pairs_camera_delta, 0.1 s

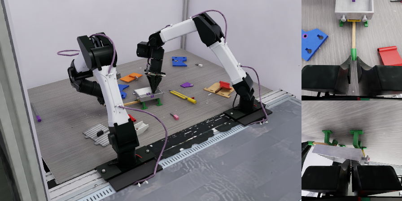R 11 -45 1453, -17 98 11, 96 14 22, 0. L -148 14 1389, 79 24 57, 43 44 -79, 13. Camera 745, 0 -86 -50

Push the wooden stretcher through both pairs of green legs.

R: position x=+0 y=+0 z=+0 | L: position x=+15 y=-10 z=+0 rotation rx=+1.8 ry=+1.8 rz=-3.0 grip=-13
